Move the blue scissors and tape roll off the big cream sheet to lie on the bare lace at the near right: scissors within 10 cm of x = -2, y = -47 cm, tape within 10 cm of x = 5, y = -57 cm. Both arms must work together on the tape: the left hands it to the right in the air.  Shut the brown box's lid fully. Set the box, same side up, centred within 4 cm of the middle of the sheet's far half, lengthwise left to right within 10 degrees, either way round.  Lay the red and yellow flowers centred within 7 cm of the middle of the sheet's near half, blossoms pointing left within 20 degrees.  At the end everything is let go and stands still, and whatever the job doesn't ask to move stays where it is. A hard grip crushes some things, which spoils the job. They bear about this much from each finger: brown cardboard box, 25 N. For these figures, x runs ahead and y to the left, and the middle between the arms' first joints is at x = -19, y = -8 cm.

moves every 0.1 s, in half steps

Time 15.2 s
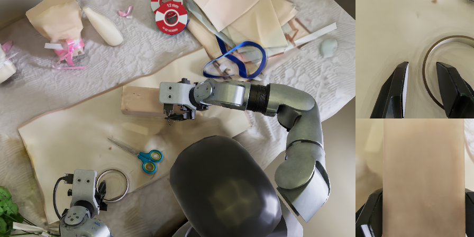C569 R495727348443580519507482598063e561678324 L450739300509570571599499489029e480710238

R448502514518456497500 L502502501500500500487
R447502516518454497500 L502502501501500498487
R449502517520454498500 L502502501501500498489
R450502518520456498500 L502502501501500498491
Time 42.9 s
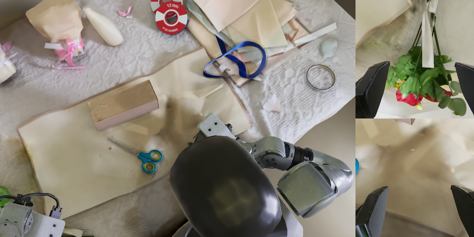C569 R514728328446565554571500571065e581696294 L413720272470595506477499403071e448655235

R445508460498480496506
R436506459497480498506
R421504449497474501500
R443504459497480498500e457512520
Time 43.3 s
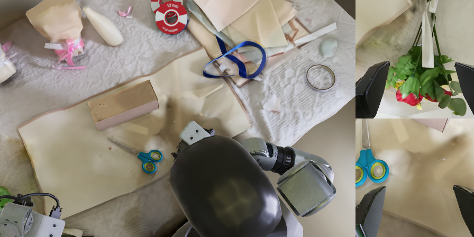C569 R502729322441566546562500579071e572701298 L413720272470595506477499403071e448655235

R450506463499482497505
R451504466498482499505
R447502464497482501500
R456502469498484499500
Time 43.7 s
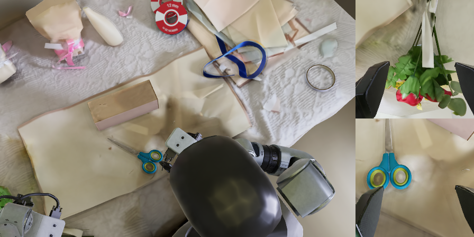C569 R494729318438567541555500583075e566702300 L413720272470595506477499403071e448655235

R462500474500486500500
R471498479500488500500
R474498481500490500500
R474496481499490502500
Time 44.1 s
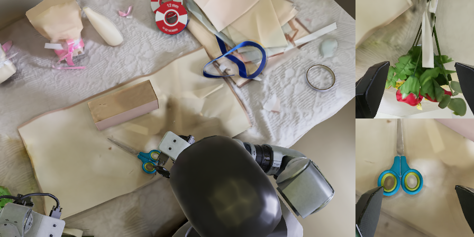C569 R491730316437568538552499586075e562702301 L413720272470595506477499403071e448655235

R475496479499490502500
R477496480501490503500
R474496481501492503500
R477494483501492503500
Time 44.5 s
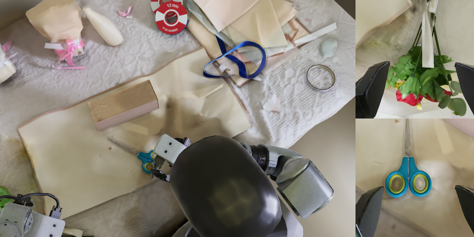C569 R489731314437569536549500587075e560702301 L413720272470595506477499403071e448655235

R481492488501494503500
R487492491502494501500
R489494491
R488492490
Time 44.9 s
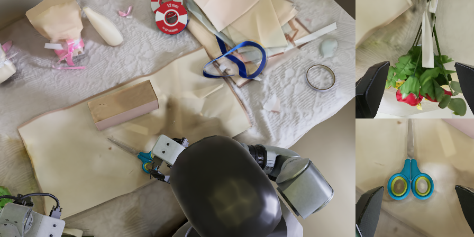C569 R488730314436569535548500588075e559702301 L413720272470595506477499403071e448655235

R489492491
R491494492
R494496494
R498498496
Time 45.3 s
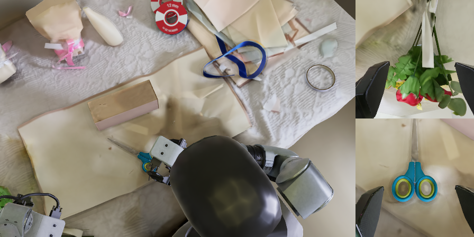C569 R486730313435568535547500588075e558702301 L413720272470595506477499403071e448655235

hold
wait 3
R492522502
R485546502
R483556508
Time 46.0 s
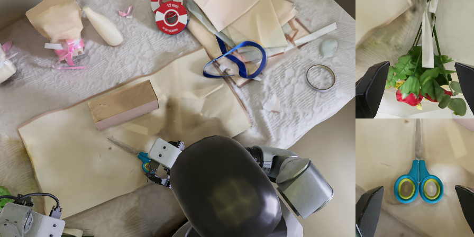C569 R485734312435568533546501589075e558703301 L413720272470595506477499403071e448655235

R485552509
R491534506
R496518507
R500506504502502501460
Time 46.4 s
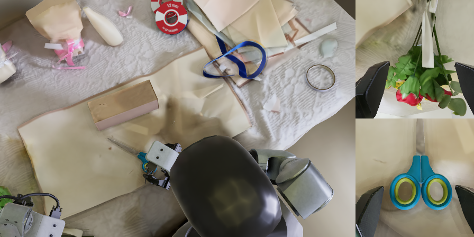C569 R484739313435568534547500589075e557703301 L413720272470595506477499403071e448655235

R500502504502502501460
R499500502502502501460
R501502503502502501460
R501502503502500501460
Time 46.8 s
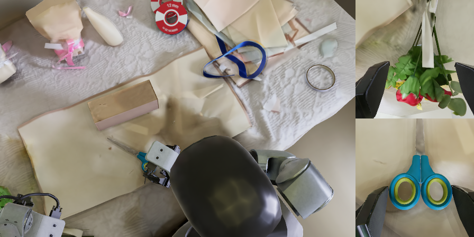C569 R483739313435568535547500588065e557703300 L413720272470595506477499403071e448655235

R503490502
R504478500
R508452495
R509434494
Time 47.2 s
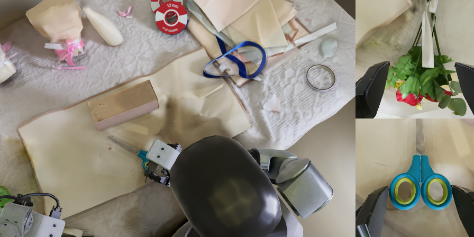C569 R484737313435567535547499588065e557703301 L413720272470595506477499403071e448655235

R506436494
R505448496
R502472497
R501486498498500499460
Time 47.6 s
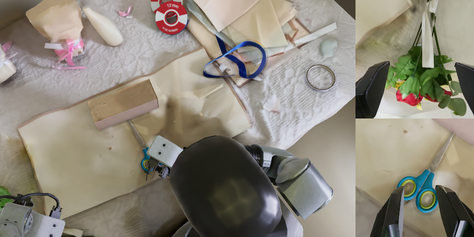C569 R485728313435567535547499588032e556703301 L413720272470595506477499403071e448655235

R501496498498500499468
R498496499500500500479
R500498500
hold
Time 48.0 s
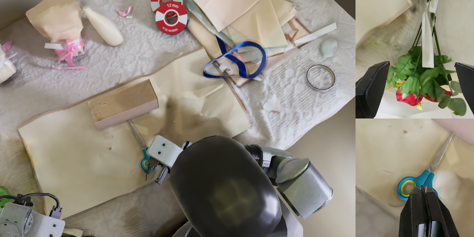C569 R485727313435567535547500588000e556703301 L413720272470595506477499403071e448655235

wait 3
R501502498500504500514
R501504498500508500509
R501508498499518502523
R501512498501524503517
